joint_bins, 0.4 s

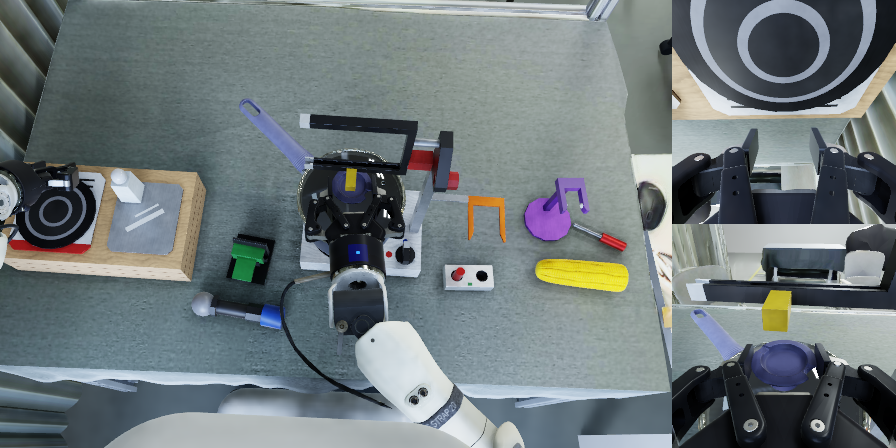R joints -15 -2 43 -98 89 39 37, 481 -47 216, 96 7 -26, 7 -100 0, 62. L joints -35 39 -26 -50 141 9 42, 535 456 120, 62 -2 -79, 4 100 1, 49. Camera 122 -36 988, 36 1 -93, 4 -100 0

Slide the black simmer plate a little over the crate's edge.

128 128 128 128 128 128 128 61 120 121 125 148 125 134 121 143
